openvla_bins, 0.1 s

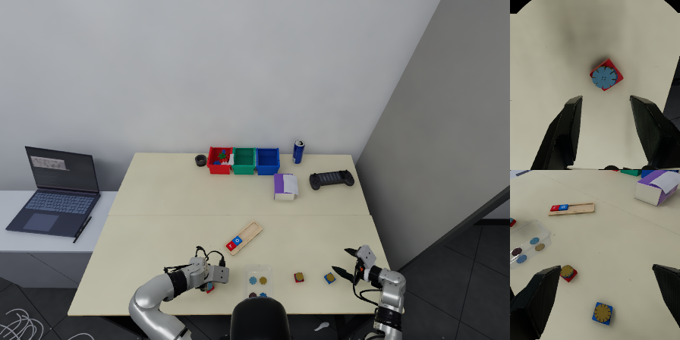R 296 306 886, -70 -17 69, 67 -48 56, 84. L -174 400 925, 1 61 79, -3 79 -61, 45. Camera 1029, 0 -65 -76

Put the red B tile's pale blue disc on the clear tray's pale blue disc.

128 128 128 128 128 128 255 128 131 131 128 128 128 138
